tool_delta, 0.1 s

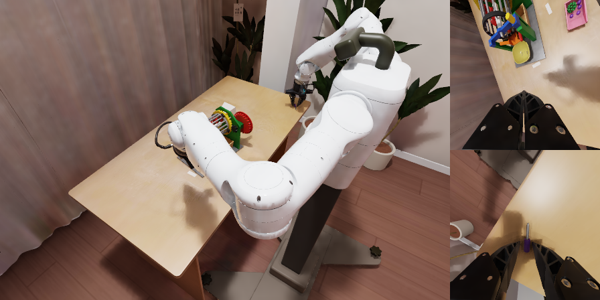R 406 841 1263, 0 100 7, -100 0 -1, 23. L -159 649 657, -25 83 50, 42 55 -72, 0. Camera 856, 0 69 72, 100 0 0

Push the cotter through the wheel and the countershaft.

R500501500500500500496
